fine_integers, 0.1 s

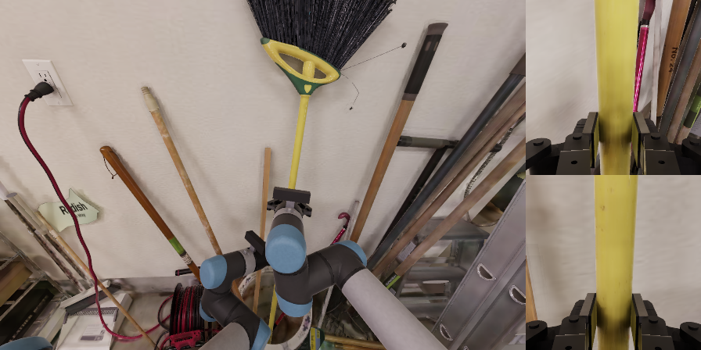R 490 -58 868, 90 -23 -37, -24 -97 1, 23. L 452 -40 658, 50 -76 -41, -80 -59 12, 23. Camera 19 72 1287, 83 -7 -56, -5 -100 4
49026,-5760,86779,24708,-2962,16737,2260,45205,-4037,65812,20386,-9228,12287,2303

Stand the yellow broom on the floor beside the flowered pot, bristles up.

49025,-5771,87018,24670,-3001,16844,1447,45214,-4050,66028,20326,-9197,12338,1484
